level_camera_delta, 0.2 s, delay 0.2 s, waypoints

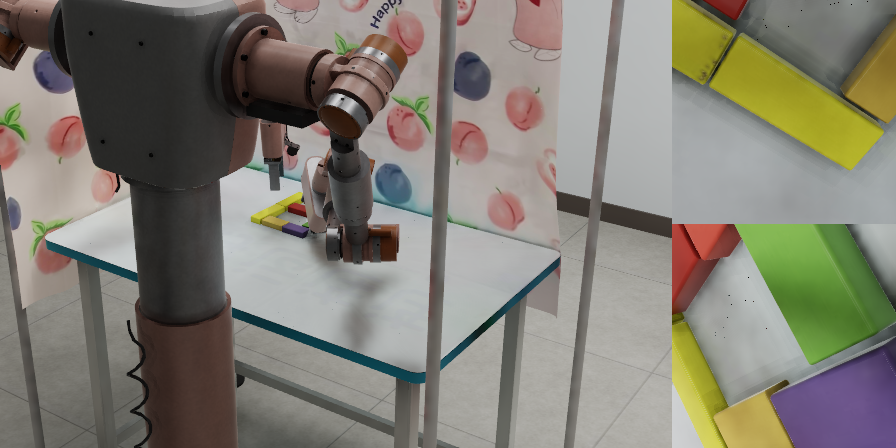R -60 972 2181, -17 72 67, 16 69 -70, 78. L -138 919 2276, 4 100 -1, -5 -1 -100, 78. Camera 1015, 0 41 91, 100 0 0

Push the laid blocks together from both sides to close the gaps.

R500499501501500500500 L487513512500519501500
